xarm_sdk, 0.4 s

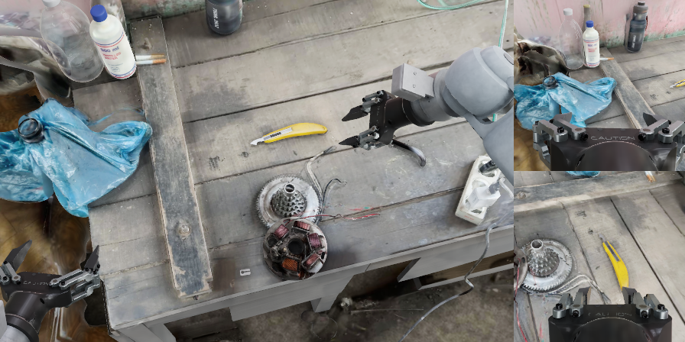R 569 -181 113, 32 46 -83, 92 -37 15, 47. L 421 310 218, 79 -25 -56, -30 -95 0, 101. Camera 111 87 1006, 42 -9 -90, -22 -98 0
right.set_servo_cartesian([569.1, -181.4, 112.8, 169.9, -32.7, 73.6])
right.set_gripper_position(394)
left.set_servo_cartesian([420.9, 309.6, 217.8, 180.0, -56.2, -17.3])
left.set_gripper_position(850)

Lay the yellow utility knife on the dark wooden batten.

right.set_servo_cartesian([609.6, -160.2, 92.4, 171.6, -29.3, 78.9])
right.set_gripper_position(383)
